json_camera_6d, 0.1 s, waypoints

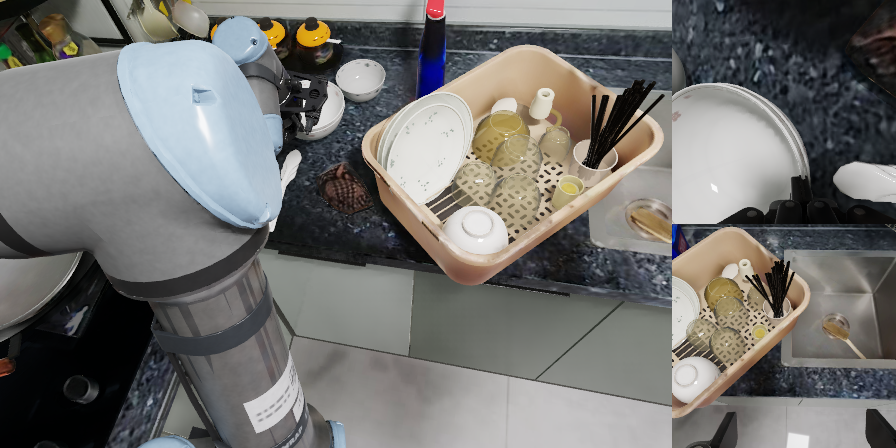R 401 -60 373, 19 3 98, 98 10 -20, 88. L -78 -201 941, 20 19 96, -23 96 -14, 2. Camera 761, -12 -52 -85
{"right": {"position": [0.401, -0.060, 0.373], "rotation": [0.100, -0.995, 0.007, 0.976, 0.097, -0.195], "gripper": 0.088}, "left": {"position": [-0.078, -0.201, 0.941], "rotation": [0.954, 0.190, -0.232, -0.226, 0.964, -0.141], "gripper": 0.002}}

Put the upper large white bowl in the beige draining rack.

{"right": {"position": [0.401, -0.060, 0.373], "rotation": [0.100, -0.995, 0.007, 0.976, 0.097, -0.195], "gripper": 0.088}, "left": {"position": [-0.084, -0.227, 0.898], "rotation": [0.954, 0.188, -0.231, -0.225, 0.964, -0.143], "gripper": 0.000}}
